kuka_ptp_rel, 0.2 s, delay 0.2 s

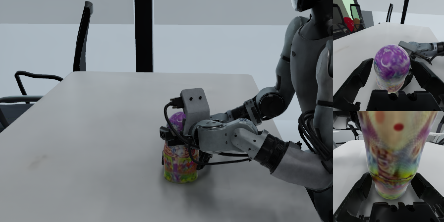R joints -36 1 -11 43 -12 -24 72, 289 20 29, 25 95 -16, 97 -26 -2, 76. L joints -24 21 -3 -19 -8 34 -58, 289 17 113, 38 -89 -25, -92 -40 0, 82. Camera 247 907 460, 8 -94 -32, -100 -8 0

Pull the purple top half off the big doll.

R: GRIP(35.0)
L: PTP_REL {A1 -0.20, A2 0.13, A3 -0.01, A4 0.09, A5 0.07, A6 0.15, A7 -0.27}
L: GRIP(78.3)
